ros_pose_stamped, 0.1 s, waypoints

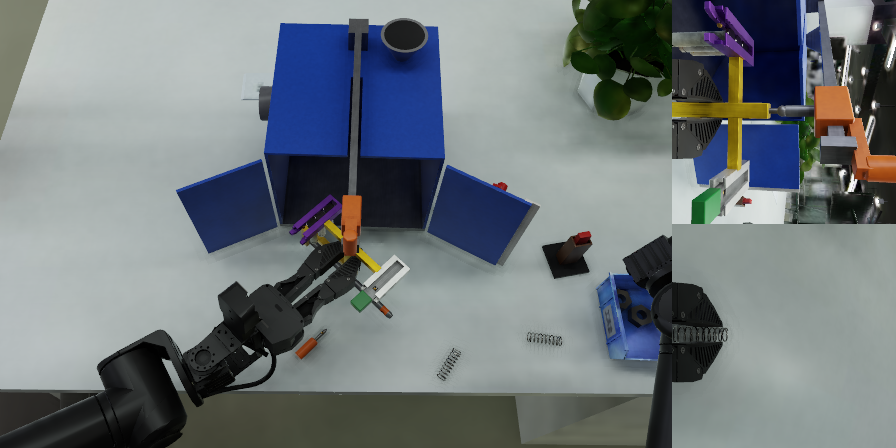R 526 -581 19, 29 -64 -72, -91 -41 -1, 15. L 492 -2 136, 70 -71 -7, -71 -70 -1, 14. Camera 159 4 871, 46 2 -89, 1 -100 -1
right_pose: {position: {x: 0.5261, y: -0.5813, z: 0.0194}, orientation: {x: 0.777, y: -0.504, z: 0.318, w: 0.202}}
right_gripper: {position: 0.0148}
left_pose: {position: {x: 0.4918, y: -0.0020, z: 0.1365}, orientation: {x: 0.672, y: -0.285, z: 0.633, w: 0.258}}
left_gripper: {position: 0.0142}

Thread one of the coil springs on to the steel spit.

right_pose: {position: {x: 0.5261, y: -0.5813, z: 0.0394}, orientation: {x: 0.781, y: -0.502, z: 0.314, w: 0.199}}
right_gripper: {position: 0.0000}
left_pose: {position: {x: 0.4913, y: -0.0021, z: 0.1365}, orientation: {x: 0.677, y: -0.285, z: 0.628, w: 0.257}}
left_gripper: {position: 0.0000}
